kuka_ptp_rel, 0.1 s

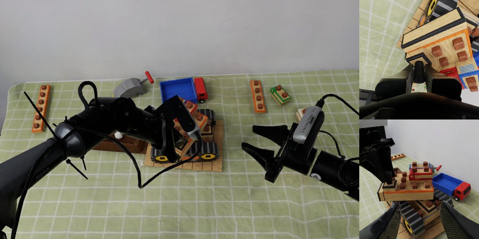R joints -6 84 -23 -70 -65 36, 292 -134 191, 55 81 -20, 83 -56 0, 46. L joints -29 94 -68 -25 43 46, 313 34 154, 22 -45 -86, 89 45 0, 17. Camera 13 -3 711, 54 5 -84, 1 -100 -5

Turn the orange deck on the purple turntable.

R: GRIP(45.3)
L: PTP_REL {A1 1.22, A2 0.46, A3 -0.48, A4 -1.55, A5 1.53, A6 3.91}
L: GRIP(1.3)
